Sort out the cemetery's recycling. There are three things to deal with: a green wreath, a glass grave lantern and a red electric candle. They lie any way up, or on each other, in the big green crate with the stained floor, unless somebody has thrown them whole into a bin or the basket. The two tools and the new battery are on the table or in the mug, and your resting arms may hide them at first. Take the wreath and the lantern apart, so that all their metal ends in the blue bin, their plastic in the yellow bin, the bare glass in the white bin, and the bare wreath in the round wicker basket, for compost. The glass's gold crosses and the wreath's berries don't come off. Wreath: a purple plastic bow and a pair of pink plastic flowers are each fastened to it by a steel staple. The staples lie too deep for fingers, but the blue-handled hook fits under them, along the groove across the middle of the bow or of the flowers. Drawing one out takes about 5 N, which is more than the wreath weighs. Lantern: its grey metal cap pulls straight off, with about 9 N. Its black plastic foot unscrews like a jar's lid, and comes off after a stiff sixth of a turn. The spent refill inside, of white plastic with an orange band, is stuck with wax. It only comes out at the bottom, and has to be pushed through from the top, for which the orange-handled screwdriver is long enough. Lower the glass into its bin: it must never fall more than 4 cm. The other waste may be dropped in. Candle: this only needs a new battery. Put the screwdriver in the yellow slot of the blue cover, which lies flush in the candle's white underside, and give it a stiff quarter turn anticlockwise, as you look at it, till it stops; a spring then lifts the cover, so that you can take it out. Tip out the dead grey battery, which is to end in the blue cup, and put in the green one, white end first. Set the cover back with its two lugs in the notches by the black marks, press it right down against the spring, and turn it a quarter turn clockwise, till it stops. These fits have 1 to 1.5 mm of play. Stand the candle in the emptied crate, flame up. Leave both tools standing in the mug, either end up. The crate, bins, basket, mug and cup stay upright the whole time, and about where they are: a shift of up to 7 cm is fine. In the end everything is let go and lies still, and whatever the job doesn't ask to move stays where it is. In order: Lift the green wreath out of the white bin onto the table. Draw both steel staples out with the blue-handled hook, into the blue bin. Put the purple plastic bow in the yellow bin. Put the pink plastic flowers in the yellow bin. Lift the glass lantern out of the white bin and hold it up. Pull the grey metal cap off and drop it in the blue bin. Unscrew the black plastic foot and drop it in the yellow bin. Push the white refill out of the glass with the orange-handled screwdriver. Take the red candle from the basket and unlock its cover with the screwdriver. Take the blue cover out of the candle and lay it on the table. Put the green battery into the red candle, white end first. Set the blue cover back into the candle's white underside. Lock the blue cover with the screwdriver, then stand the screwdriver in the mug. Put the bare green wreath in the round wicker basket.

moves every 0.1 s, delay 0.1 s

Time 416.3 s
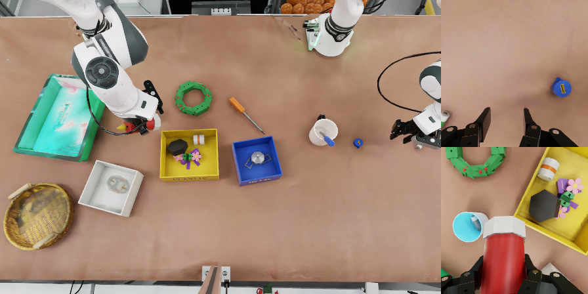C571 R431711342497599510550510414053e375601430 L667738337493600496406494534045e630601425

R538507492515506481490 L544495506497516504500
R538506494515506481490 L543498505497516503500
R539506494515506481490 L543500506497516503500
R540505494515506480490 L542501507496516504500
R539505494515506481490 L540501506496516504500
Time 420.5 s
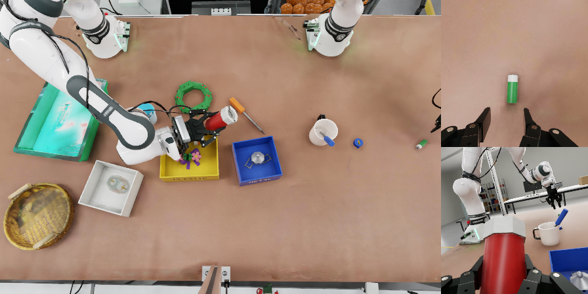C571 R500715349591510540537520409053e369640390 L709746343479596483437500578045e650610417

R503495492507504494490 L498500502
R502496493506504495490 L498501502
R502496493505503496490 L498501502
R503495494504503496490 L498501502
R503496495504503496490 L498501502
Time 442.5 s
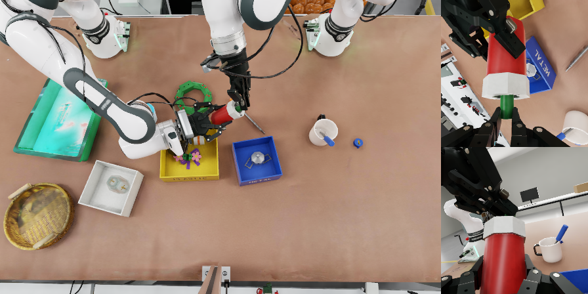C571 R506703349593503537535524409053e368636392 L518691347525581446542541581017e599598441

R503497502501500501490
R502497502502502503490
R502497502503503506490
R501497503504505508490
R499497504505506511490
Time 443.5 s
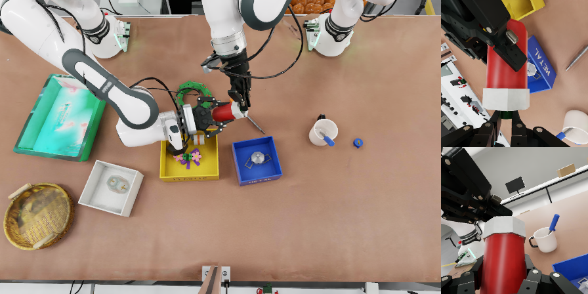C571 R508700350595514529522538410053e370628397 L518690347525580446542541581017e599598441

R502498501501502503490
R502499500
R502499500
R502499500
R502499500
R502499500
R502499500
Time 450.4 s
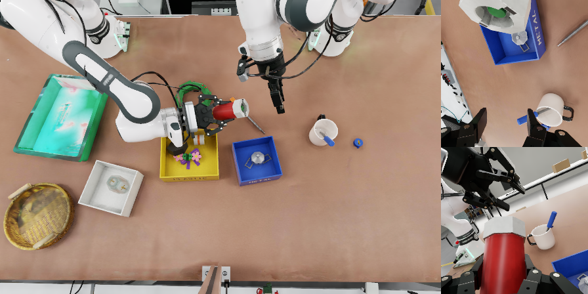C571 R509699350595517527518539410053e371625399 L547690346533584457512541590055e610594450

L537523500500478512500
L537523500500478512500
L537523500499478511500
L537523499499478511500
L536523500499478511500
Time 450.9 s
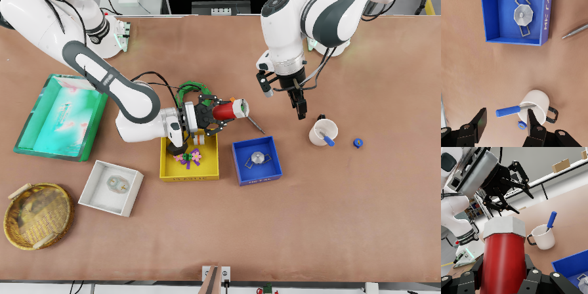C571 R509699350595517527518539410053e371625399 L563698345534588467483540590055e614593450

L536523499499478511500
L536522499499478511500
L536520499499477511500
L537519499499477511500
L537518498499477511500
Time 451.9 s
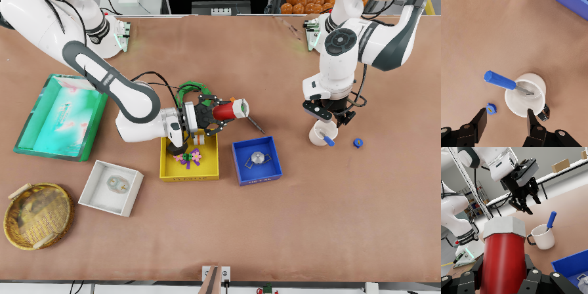C571 R509699350595517527518539410053e371625399 L595713344526595486432528568055e620592449

L538514497499476510500
L539514496499475510500
L538518496499475510500
L538521495499475510500
L527519494499481507500
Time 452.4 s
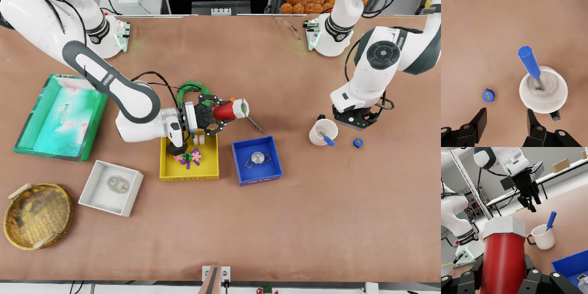C571 R509699350595517527518539410053e371625399 L612718344518598494413518546055e623593448

L526524493499482507500
L526528491499481507500
L524529490499482506500
L529533490500481506500
L530536489500480506500
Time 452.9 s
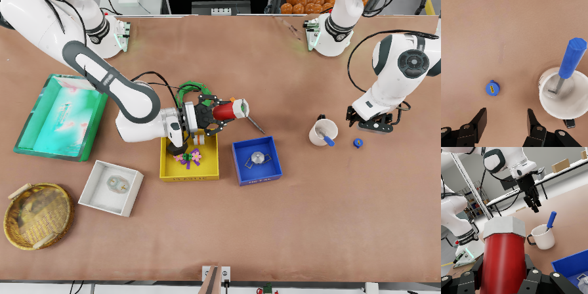C571 R509699350595517527518539410053e371625399 L624725344510599497404510527055e625593445

L530535489500481506500
L529536489500483505500
L525534489500486505500
L520531488500488504500
L517527488500491503500
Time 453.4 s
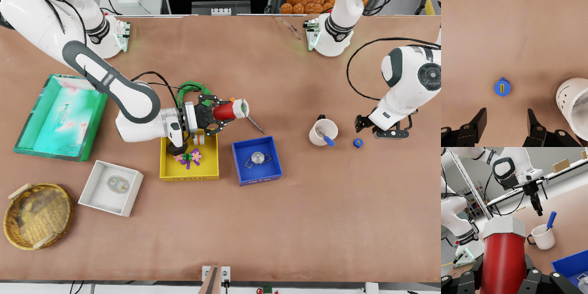C571 R509699350595517527518539410053e371625399 L634735344503600499400503506055e625595437

L512524487500494502500
L508522486500496501500
L505520486
L503518486
L503518486
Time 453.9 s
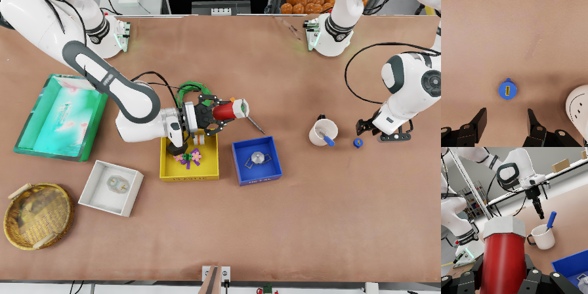C571 R509699350595517527518539410053e371625399 L637741344500600500400500500055e625597432

L503517486
L503518487
L503515487
L502512487
L502510487
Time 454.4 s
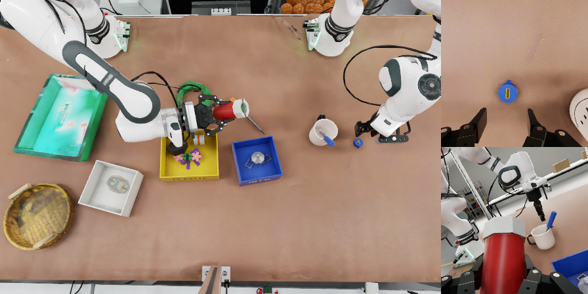C571 R509699350595517527518539410053e371625399 L637745344501600500400501500055e625598430

L502508487
L502508487
L502508487
L502508487
L502508487
L502508487
L501508489
L500507492
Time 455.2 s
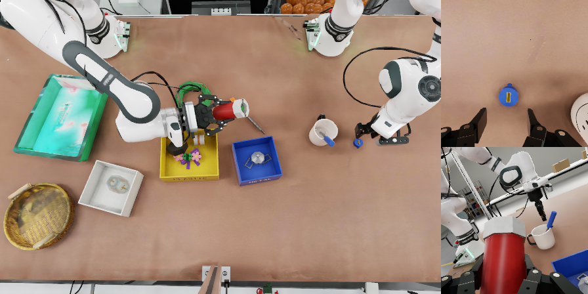C571 R509699350595517527518539410053e371625399 L638745342500600500400500499055e625599428

L499504496
L499501498
hold
L499498500
L499498500
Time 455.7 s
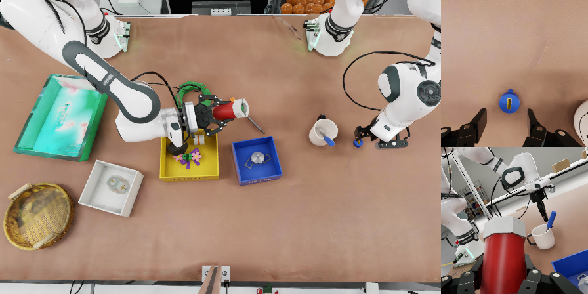C571 R509699350595517527518539410053e371625399 L638747341501600500400501499055e625600425

L498498500
L498498500
L498498501
L499498501
L499498501
L499498501
L499498501
L499498501
L499498501
L499498501
L499501501
L499504500500501500500
L499506500
L500509500500502500500
L501512500
L501512501500502500500
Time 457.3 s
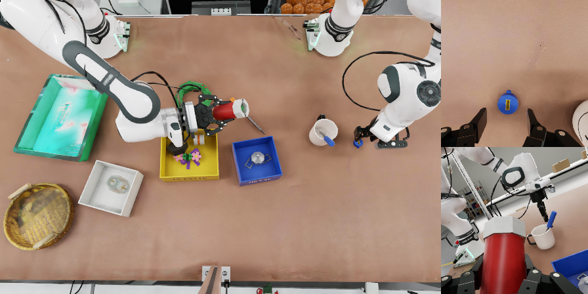C571 R509699350595517527518539410053e371625399 L638748340500600500400500500055e625601425

L501513501
L501514501
L501512501
L501513501
L500513500
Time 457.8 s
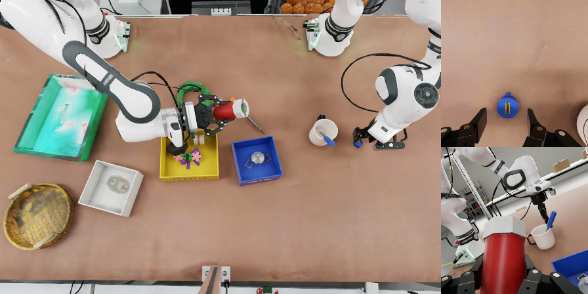C571 R509699350595517527518539410053e371625399 L638751341500600499400500502055e625602423

L500512500
L500513500
L501513500
L501512500
L501512499
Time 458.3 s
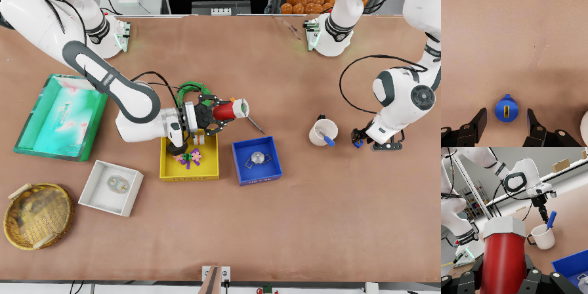C571 R509699350595517527518539410053e371625399 L638754341500600499400500502055e624603420

L501513499
L501512499
L501510499
L501507498
L500505498
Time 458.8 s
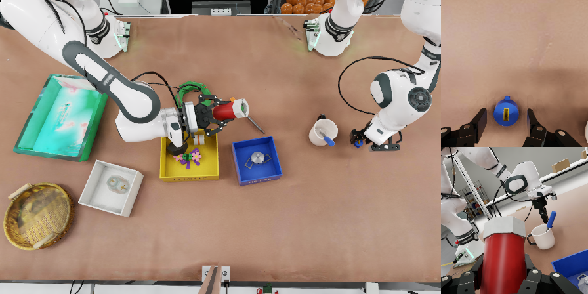C571 R509699350595517527518539410053e371625399 L638757341500600499400500502055e624605419

L500503498
L500503498
L501503498
L501503498
L501503499
L501504499
L500504499
L500504499
L500504499
L501504499
L501504499
L501503499
L501503498
L501502498
L501502498
L501503499
L501503499
L501503499
L501503499
L501502499
L501502499
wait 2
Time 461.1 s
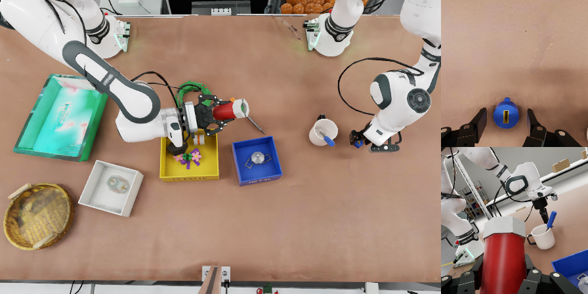C571 R509699350595517527518539410053e371625399 L638758341500600500400500502055e624605418

hold
R510511498498497496490 L500500499500501500460
R520521496495495491490 L500500500500501500460
R525527494494494489490 L500500500500500500460
R534534490494493485490 L500491500500500500460
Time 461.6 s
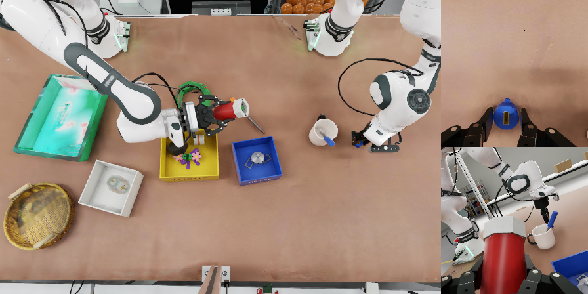C571 R510701350594517528521536409053e371628398 L638758341500600500400500502036e624605418

R538539486494492484490 L500483500500500500467
R537539485494492484490 L500478501500500500467
R528530487496495489490 L496464503501499501467
R519520490497497493490 L492453507
R511511494498498496490 L491452508
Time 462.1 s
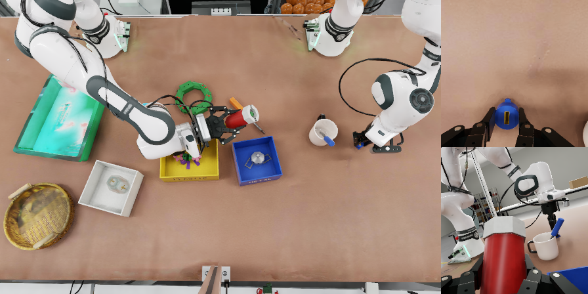C571 R519712348594504534532527409053e377645389 L637754339499600499400499502033e624604419

R506504497498498498490 L483451510501497502490
R505502499498498499490 L476453512501495504490
R505504501498497499490 L472458514501494504490
R505505503499497499490 L466460515501493506490
R505506504499497500490 L461461516501493507490
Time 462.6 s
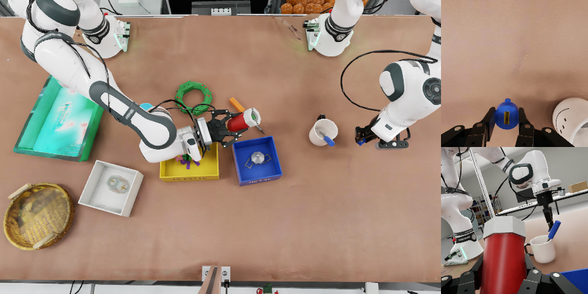C571 R520712346594503534532525409053e378649388 L631740337495600498400495500033e624599429

R505507503 L461464517501493507490
R504507503 L459466518501492508490
R504507503 L457468518500492508490
R504507503 L459471519501492508490
R504507503 L456474520501492508490
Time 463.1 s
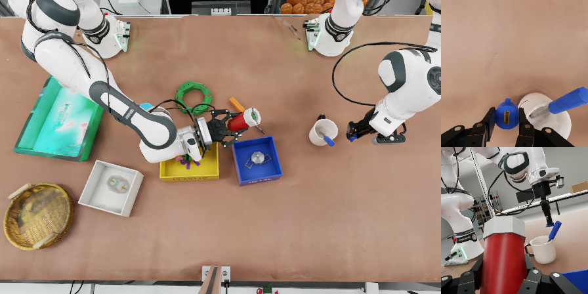C571 R520712346594502534532525409053e378649388 L617729338485599497401485494033e624596437

R504507503 L454476520501491509490
R504507502 L455478520501491508490
R504506501 L455479520501491509490
R503504500 L454478520501491509490
R501502499 L457479520501491509490
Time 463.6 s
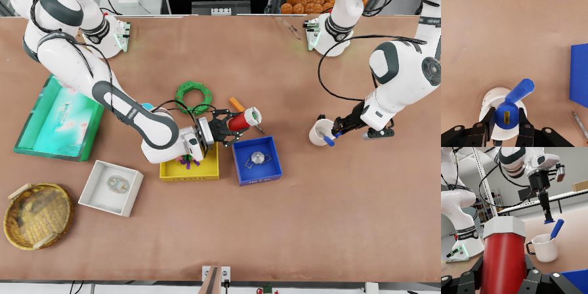C571 R521713347593504536534524409053e380649389 L600723339474596495404474486033e623594442

R500501498 L457477519501491509490
R500501498 L456476519501491509490
L459476518501492508490
L459474518501492508490
L459473518501491508490
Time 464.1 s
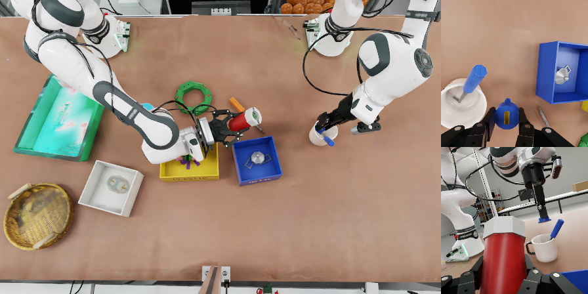C571 R521713347593503536534524409053e380649389 L584716340464593492410463479033e622593446

L461473517501491508490
L461472517500491508490
L460472516500491508490
L462473516500492508490
L462473517500492508490
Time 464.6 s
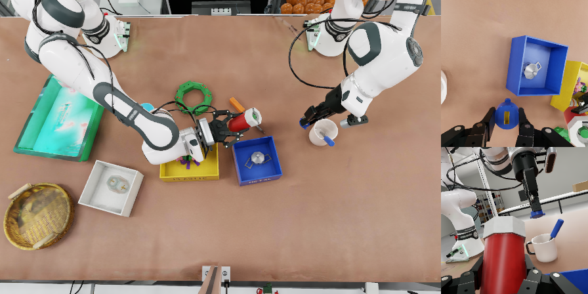C571 R521714347593503536534524409053e380650388 L568708341454588488416453472033e621592450

L462472516500491508490
L464473515501491507490
L463472515501491508490
L462472515501492508490
L463472513500492508490
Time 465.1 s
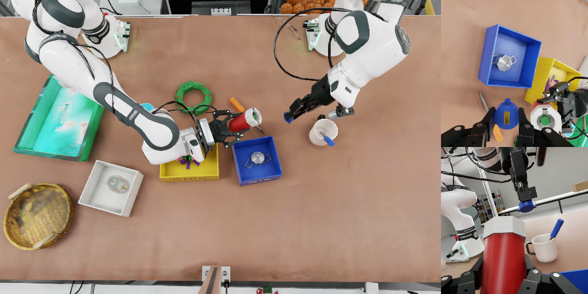C571 R521714347593503536534525409053e380650388 L553699343446583484424444466033e621592453

L464476512500492507490
L468480511501493506490
L472484510501494506490
L478486508501495505490
L483492506501496503490
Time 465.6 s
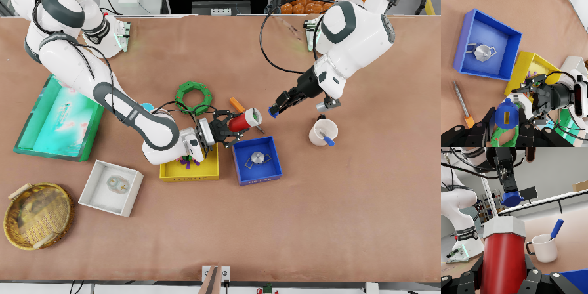C571 R521714347593503536534525409053e380650388 L540694345441578480431438462033e620592455

L487497505501497502490
L488500504501497501490
L489503503
L489506503
L489507503
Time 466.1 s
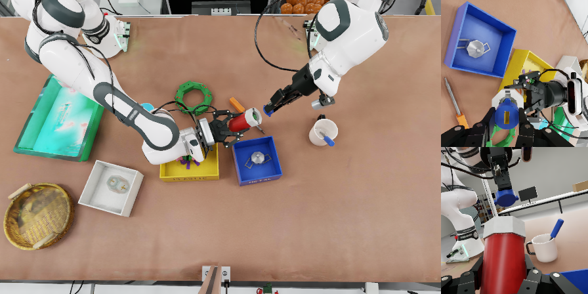C571 R521714347593503536534525409053e380650388 L536693346440577478433437461033e620592455

L490507502
L492504501
L493502501
L494499500
L495498500
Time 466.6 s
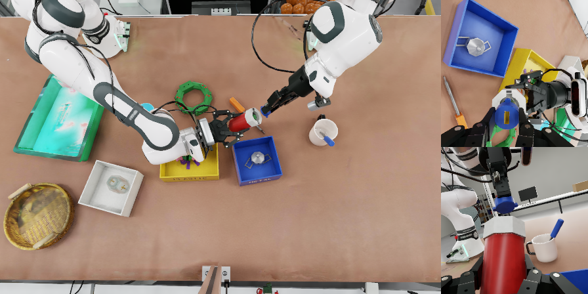C571 R521714347593503536534525409053e380650388 L535696346440577479433437460033e618592454

L495498501
L495499501
L495499501
L495499501
L495499501
L495499501
L496499501
L497499500
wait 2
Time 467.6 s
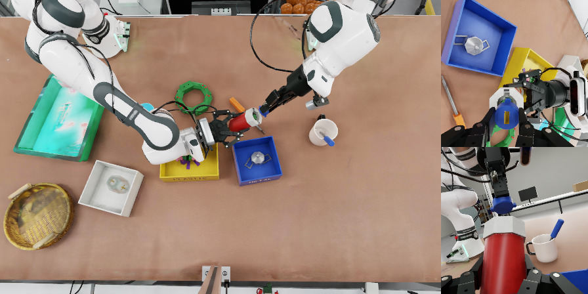C571 R521714347593503536534525409053e380650388 L533695347440577478433437460033e618592454

hold
hold
R500498502499501499490
R501496504
R502494505
R501493506498502499490
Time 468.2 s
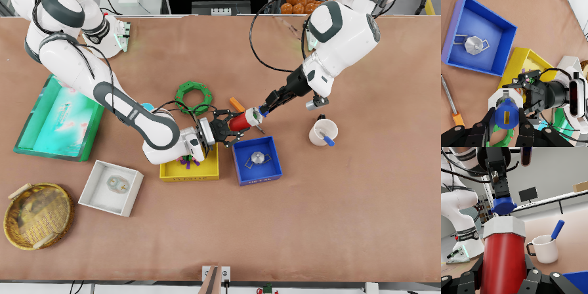C571 R522713347593502536535524409053e380650388 L533695347440577478434437459033e618592454

R501493506498502499490
R500493506498503499490
R500494505498503499490
R500495503498503499490
R500495502498503499490
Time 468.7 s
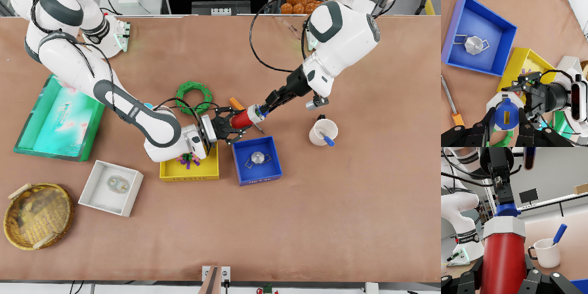C571 R523710349593502536535524409053e380649389 L533695347440577478434437459033e618592454

R501495500498503499490
R502495499498502499490
R502495498
R502496498
R502497498
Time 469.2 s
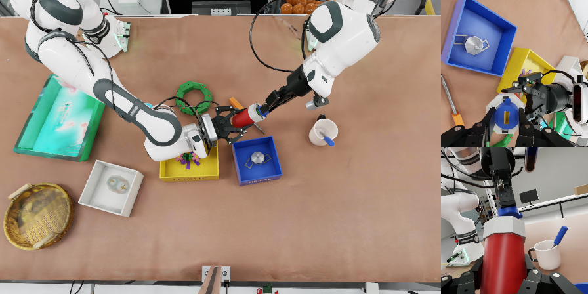C571 R524709349593501536535523409053e380649389 L533695346440577478434437459033e618592454

R502497498
R502498498
R502498498
R502499498
R502500499
hold
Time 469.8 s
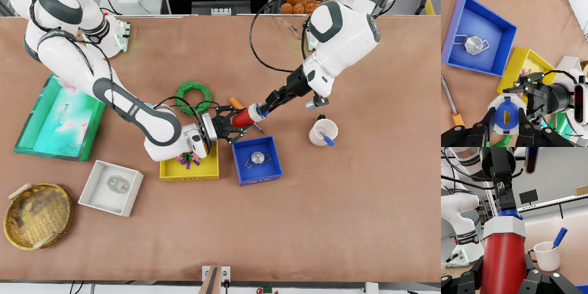C571 R524708348593501536535522409053e380648389 L533695347440577478434437459033e618592454

hold
hold
hold
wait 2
R499502501
R498502501
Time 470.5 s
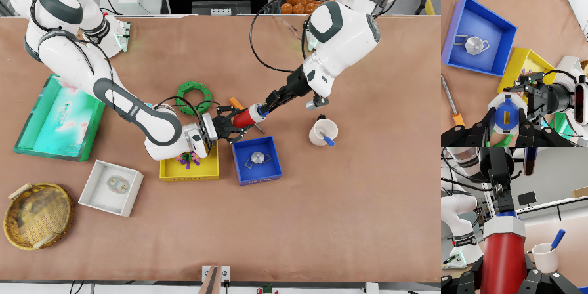C571 R525708348594500534533522408053e380648389 L533695346440577478434437459033e618592454

R498501501
R498501501
hold
R500499500
R502498499
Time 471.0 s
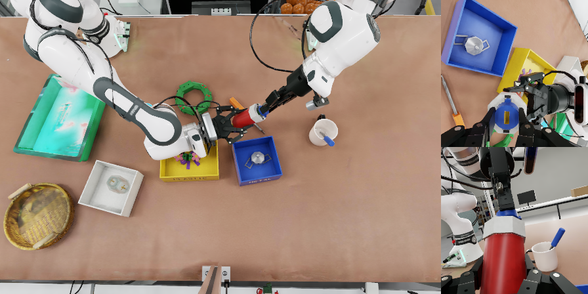C571 R524708348594502534533522408053e381648389 L533695346440577478434437459033e618592454

R503497498
R504497498
R505496497
R505496496
R505497495
R504497495
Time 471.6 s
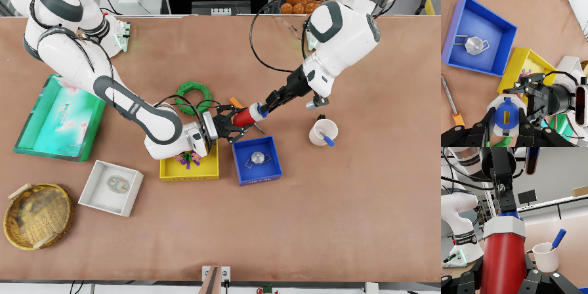C571 R525708349594502535534521408053e381647390 L533695346440577478434437459033e618592454

R504498494
R503498494
R503499494
R503499494
R504498494
R504498494
R504498494
R504498494
R504498494
R504498495
R503499496
R502500497
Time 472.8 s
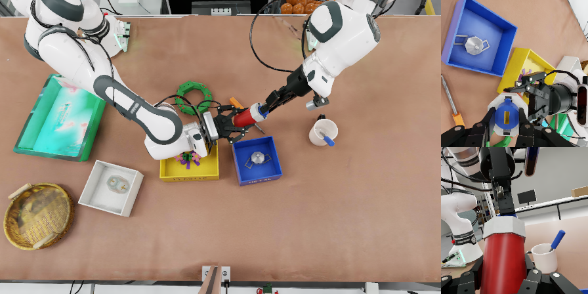C571 R525707348594502535533520408053e381647390 L533695346440577478434437459033e618592454

R501501498
R501502498
R501502499
hold
hold
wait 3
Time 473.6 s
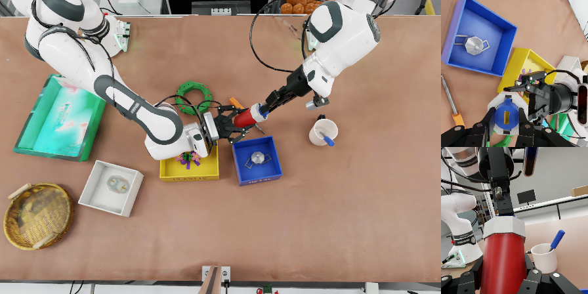C571 R526707348594502534533521408053e382647390 L533695346440577478434437459033e618592454

hold
hold
hold
hold
R501498499
